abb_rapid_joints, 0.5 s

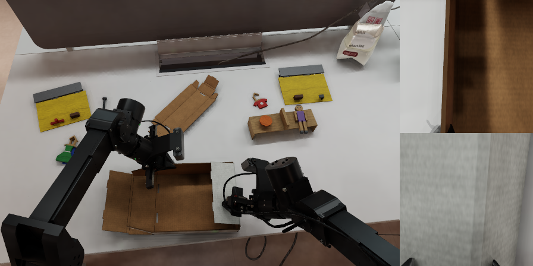R joints 22 96 59 -21 -26 36, 341 -86 76, 26 58 -77, -3 -79 -61, 50. L joints -15 143 130 -68 35 72, 463 60 57, -6 -60 -80, -100 4 5, 2. Camera 155 7 756, 50 -3 -87, -8 -100 0
T_ROB_R: MoveAbsJ [21.6,96.1,59.3,-20.6,-26.2,35.5], vmax, fine, tool0;
T_ROB_R: g_MoveTo 50.1;
T_ROB_L: MoveAbsJ [-15.0,142.6,130.2,-68.0,35.1,72.4], vmax, fine, tool0;
T_ROB_L: g_MoveTo 2.4;

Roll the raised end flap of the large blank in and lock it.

T_ROB_R: MoveAbsJ [26.1,98.8,65.1,-28.8,-12.9,35.1], vmax, fine, tool0;
T_ROB_R: g_MoveTo 39.4;
T_ROB_L: MoveAbsJ [-15.4,143.8,130.6,-69.2,33.4,72.3], vmax, fine, tool0;
T_ROB_L: g_MoveTo 0.0;
